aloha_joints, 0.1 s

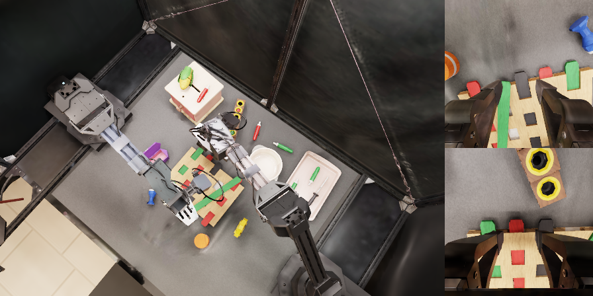R joints -18 44 -29 5 76 73, 145 47 50, -9 -1 -100, -4 -100 1, 37. L joints -8 26 -3 1 68 -84, -63 9 68, -1 0 -100, 23 97 0, 42. Camera -63 -174 1107, 22 18 -96, 61 -79 -1
[-0.134, 0.461, -0.059, 0.012, 1.180, -1.459, 0.66, -0.311, 0.765, -0.502, 0.079, 1.329, 1.278, 0.59]

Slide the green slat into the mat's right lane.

[-0.089, 0.555, -0.226, 0.016, 1.249, -1.337, 0.71, -0.314, 0.758, -0.523, 0.078, 1.340, 1.273, 0.58]
